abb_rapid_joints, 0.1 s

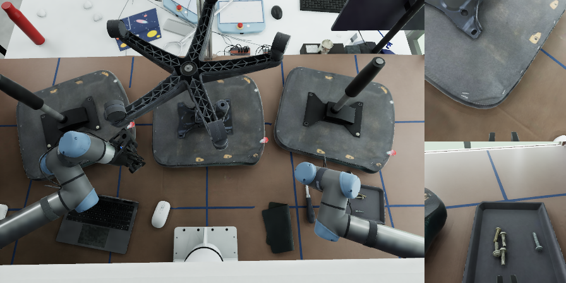R joints 23 -92 118 -121 96 -196, 251 -577 65, -14 -73 -67, -98 19 0, 11. L joints -38 -96 -113 -126 -122 -22, 375 257 157, 4 -40 -92, -81 -55 21, 21. Camera 124 -29 1131, 32 0 -95, -2 -100 0
T_ROB_R: MoveAbsJ [23.2,-92.5,118.0,-120.9,95.9,-196.0], vmax, fine, tool0;
T_ROB_R: g_MoveTo 11.3;
T_ROB_L: MoveAbsJ [-38.3,-96.4,-113.2,-126.5,-121.7,-21.9], vmax, fine, tool0;
T_ROB_L: g_MoveTo 21.0;

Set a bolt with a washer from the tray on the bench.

T_ROB_R: MoveAbsJ [22.6,-96.5,115.6,-114.3,95.5,-195.4], vmax, fine, tool0;
T_ROB_R: g_MoveTo 10.8;
T_ROB_L: g_MoveTo 20.8;
